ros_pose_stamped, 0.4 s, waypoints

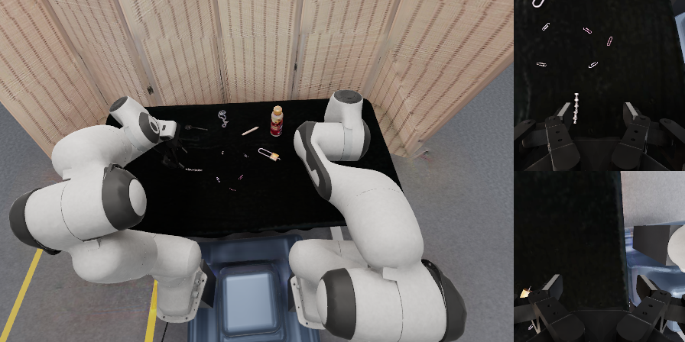R 319 -255 288, -5 -2 -100, -100 1 5, 85. L 405 277 197, 2 -36 -93, -100 1 -2, 59. Camera -198 -44 1131, 51 2 -86, 4 -100 0
right_pose: {position: {x: 0.3192, y: -0.2551, z: 0.2877}, orientation: {x: 0.703, y: -0.711, z: -0.012, w: 0.026}}
right_gripper: {position: 0.0849}
left_pose: {position: {x: 0.4050, y: 0.2774, z: 0.1968}, orientation: {x: 0.692, y: -0.698, z: 0.139, w: 0.124}}
left_gripper: {position: 0.0589}

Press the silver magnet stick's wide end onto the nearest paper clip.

left_pose: {position: {x: 0.4469, y: 0.2948, z: 0.1226}, orientation: {x: 0.668, y: -0.689, z: 0.198, w: 0.199}}
left_gripper: {position: 0.0538}
